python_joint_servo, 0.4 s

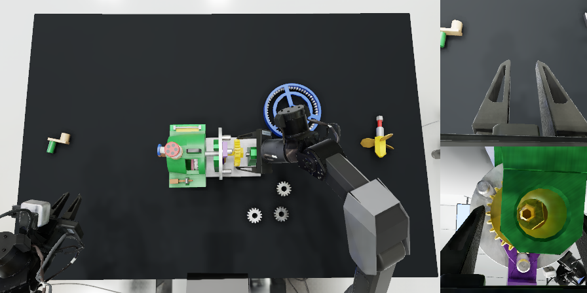R joints 25 112 -103 33 33 117, 413 -48 98, 4 76 -65, -100 0 -6, 72. L joints 24 50 -34 -4 -32 10, 297 340 191, 78 -12 -61, -15 -99 0, 21. Camera 325 3 853, 14 0 -99, 0 -100 0
right.servo_j([0.444, 1.956, -1.791, 0.569, 0.575, 2.043])
right.gripper.move(0.072)
left.servo_j([0.421, 0.880, -0.588, -0.061, -0.552, 0.172])
left.gripper.move(0.021)

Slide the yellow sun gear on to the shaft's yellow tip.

right.servo_j([0.436, 2.018, -1.917, 0.695, 0.603, 2.058])
right.gripper.move(0.030)
